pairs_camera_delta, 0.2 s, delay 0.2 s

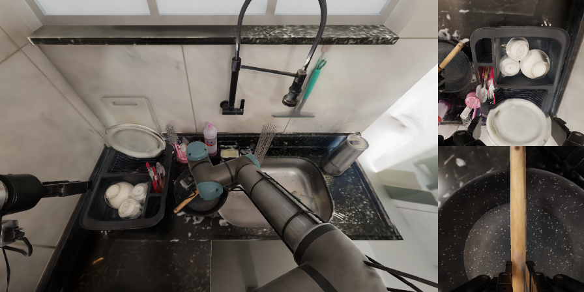R -85 201 824, -3 60 80, -71 -58 41, 19. L -396 106 461, 2 10 99, -100 2 1, 88. Camera 866, 0 -57 -82

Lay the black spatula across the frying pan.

R: position x=+0 y=+2 z=+1 rotation rx=-0.2 ry=+0.0 rz=+0.0 grip=-19
